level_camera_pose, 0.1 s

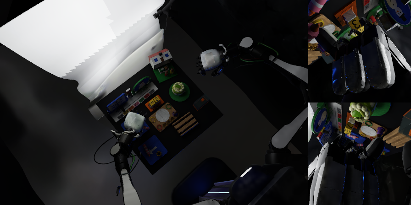R 266 1231 505, -3 79 -62, 100 0 -5, 25, tips 40 97 67, 43 46 72, 23 74 5, 38 72 -9, 49 71 -26. L -72 1340 263, 57 82 -2, 23 -13 96, 11, tips 35 -91 72, 34 -52 73, 17 -76 7, 31 -76 -4, 42 -79 -24. Camera 1392, 0 96 28, 100 0 0
R567808376497579438600500495025t500500500i500500500m500500500r500500500l500500500 L482835316557582498523487596011t500500500i500500500m500500500r500500500l500500500

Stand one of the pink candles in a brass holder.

R567808376497579438600500495028 L488831318550586498536481591000
